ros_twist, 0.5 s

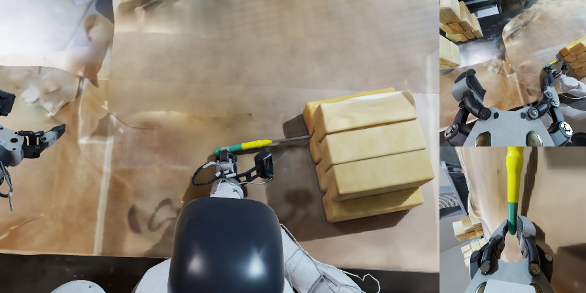R 424 -6 28, 78 2 -62, -61 -20 -77, 17. L 355 354 507, 80 -20 -57, -25 -97 -1, 120. Camera 68 -7 1458, 25 1 -97, 5 -100 0

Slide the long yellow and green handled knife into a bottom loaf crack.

right_twist: {linear: {x: 0.002, y: -0.018, z: 0.000}, angular: {x: 0.00, y: 0.00, z: 0.00}}
right_gripper: {position: 0.000}
left_twist: {linear: {x: 0.000, y: 0.000, z: 0.000}, angular: {x: 0.00, y: 0.00, z: 0.00}}
left_gripper: {position: 0.120}
